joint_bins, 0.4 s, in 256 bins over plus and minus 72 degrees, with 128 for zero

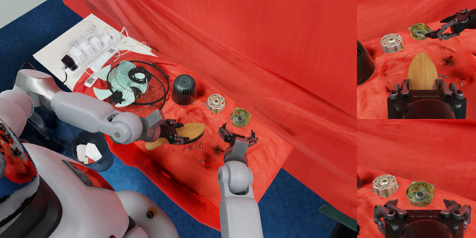R joints -43 47 -20 101 54 -25 19, 589 -113 56, 78 35 -52, 41 -91 0, 101. L joints 39 -45 37 -122 -79 33 -53, 431 19 55, 63 -33 -71, -47 -89 0, 53. Camera 120 -212 960, 33 30 -90, 67 -74 0

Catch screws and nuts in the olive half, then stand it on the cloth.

130 131 127 123 126 129 127 254 128 127 129 130 130 127 129 29
